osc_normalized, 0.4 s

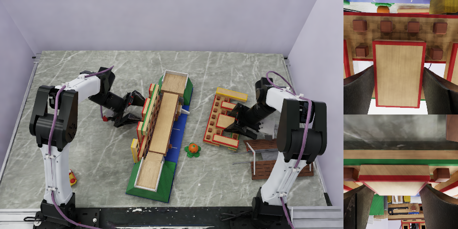R 347 -253 34, 6 32 -95, -95 31 5, 63. L 344 63 111, -19 -82 -54, 97 -23 0, 64. Camera -189 9 974, 52 -4 -85, -2 -100 3

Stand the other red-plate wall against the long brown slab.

[-0.003, 0.000, 0.000, -0.003, 0.004, 0.000, 0.48, 0.000, 0.000, 0.000, 0.000, 0.000, 0.000, 0.47]
